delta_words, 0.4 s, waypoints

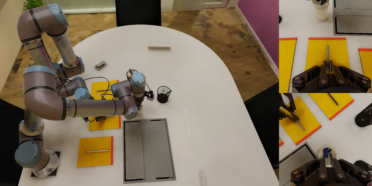R -7 1063 602, 0 100 0, 54 0 84, 19. L -252 1124 554, 24 97 2, 8 0 -100, 18. Camera 1142, 0 83 56, 100 0 0

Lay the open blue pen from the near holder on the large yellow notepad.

R up 15 open 6 L up 19 near 1 open 10
